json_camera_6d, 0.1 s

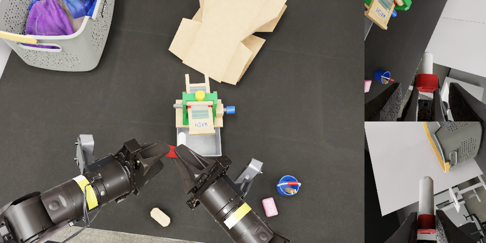R -2 60 582, -64 -70 32, -28 61 74, 16. L -42 62 567, 75 -33 57, 27 -63 -73, 45. Camera 854, 0 -36 -93
{"right": {"position": [-0.002, 0.060, 0.582], "rotation": [0.711, -0.388, 0.586, -0.283, 0.605, 0.744], "gripper": 0.016}, "left": {"position": [-0.042, 0.062, 0.567], "rotation": [-0.603, -0.701, 0.381, 0.273, -0.630, -0.727], "gripper": 0.045}}

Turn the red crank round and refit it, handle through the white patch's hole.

{"right": {"position": [-0.002, 0.061, 0.582], "rotation": [0.711, -0.387, 0.587, -0.284, 0.605, 0.743], "gripper": 0.000}, "left": {"position": [-0.035, 0.057, 0.571], "rotation": [-0.596, -0.720, 0.355, 0.286, -0.605, -0.743], "gripper": 0.046}}
